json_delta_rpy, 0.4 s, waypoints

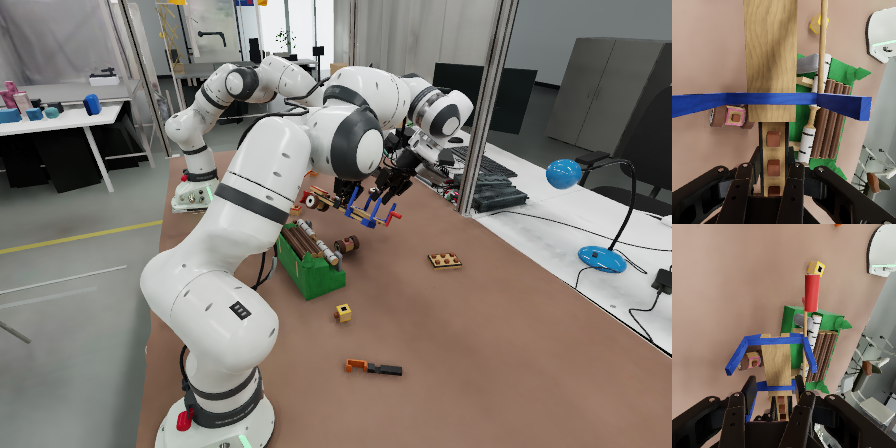R 499 -146 242, -58 15 -80, -80 -28 52, 50. L 414 -37 177, -52 -20 -83, -77 -31 56, 32. Camera 53 -936 716, 30 79 -53, 93 -36 0

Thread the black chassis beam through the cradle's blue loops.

{"right": {"position": {"x": -9.3, "y": -31.6, "z": 56.2}, "rotation": {"roll": 0.4, "pitch": 0.0, "yaw": 0.1}}, "left": {"position": {"x": 11.0, "y": 28.8, "z": -21.3}, "rotation": {"roll": 3.6, "pitch": -8.2, "yaw": -4.1}, "grip": 0.00}}
